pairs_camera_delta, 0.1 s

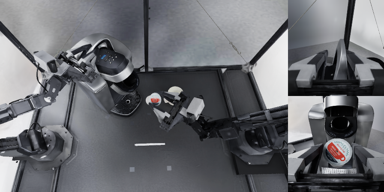R 42 10 624, -83 -51 21, 55 -75 36, 49. L -177 -163 577, 55 -79 26, 82 46 -34, 28. Camera 841, -2 -44 -90

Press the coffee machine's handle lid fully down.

R: position x=+1 y=+0 z=+4 rotation rx=+0.1 ry=+0.6 rz=-0.1 grip=-11 | L: position x=-7 y=-1 z=+10 rotation rx=-1.4 ry=+1.1 rz=-0.5 grip=-1
